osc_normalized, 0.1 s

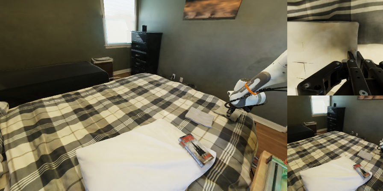R 344 -547 120, -1 -21 -98, 4 98 -21, 9. Camera 263 485 710, 64 -57 -52, -64 -77 5

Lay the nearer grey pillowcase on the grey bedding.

[0.023, 0.002, 0.121, 0.000, 0.000, 0.000, 1.00]
